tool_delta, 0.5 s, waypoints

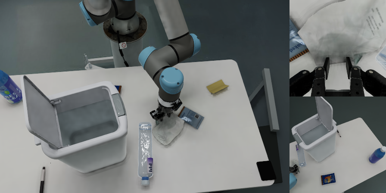R 93 963 409, 0 100 0, -88 0 -47, 35. Camera 979, 1 89 46, 100 -1 0

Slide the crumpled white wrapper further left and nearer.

R529499500500500498501
